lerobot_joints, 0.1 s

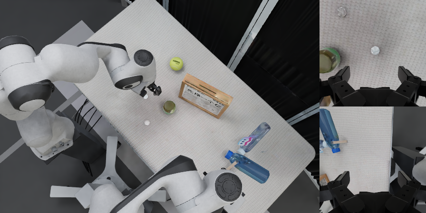R joints -7 -44 -13 -148 -9 105 30, 302 -380 344, 1 2 -100, -100 0 -1, 85. L joints -18 5 -1 -144 -1 149 106, 436 96 102, 0 -1 -100, -17 99 -1, 85. Camera 175 -276 1430, 18 19 -97, 73 -68 0
{"right_j1.pos": -6.8, "right_j2.pos": -44.0, "right_j3.pos": -13.5, "right_j4.pos": -148.2, "right_j5.pos": -8.5, "right_j6.pos": 105.5, "right_j7.pos": 30.0, "right_grip.pos": 100, "left_j1.pos": -18.1, "left_j2.pos": 4.8, "left_j3.pos": -0.9, "left_j4.pos": -144.5, "left_j5.pos": -0.7, "left_j6.pos": 149.0, "left_j7.pos": 106.3, "left_grip.pos": 100}

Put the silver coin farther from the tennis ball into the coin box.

{"right_j1.pos": -6.8, "right_j2.pos": -44.0, "right_j3.pos": -13.5, "right_j4.pos": -148.2, "right_j5.pos": -8.5, "right_j6.pos": 105.5, "right_j7.pos": 30.0, "right_grip.pos": 100, "left_j1.pos": -18.1, "left_j2.pos": 6.0, "left_j3.pos": -0.9, "left_j4.pos": -144.0, "left_j5.pos": -0.6, "left_j6.pos": 149.8, "left_j7.pos": 107.0, "left_grip.pos": 100}
